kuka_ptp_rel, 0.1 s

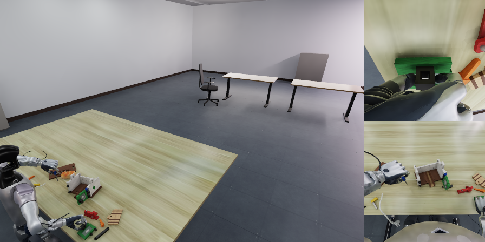R joints 16 -66 62 -18 -69 73 -4, 156 -313 35, 17 -49 -85, 98 1 19, 24, tips -5 78 133, -2 115 132, -12 81 87, -26 81 86, -39 85 77. L joints -48 100 -64 -43 15 7 -5, 247 129 189, 10 -8 -99, 73 -67 13, 15, tips 4 82 131, 2 112 132, 12 82 88, 27 82 88, 40 85 79. Camera -206 -1270 1109, 76 50 -41, 55 -84 0

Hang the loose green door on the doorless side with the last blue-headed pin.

R: PTP_REL {A1 0.30, A2 -2.52, A3 -0.09, A4 -3.05, A5 -0.70, A6 0.70, A7 1.79}
R: GRIP(0.0)
L: GRIP(0.0)
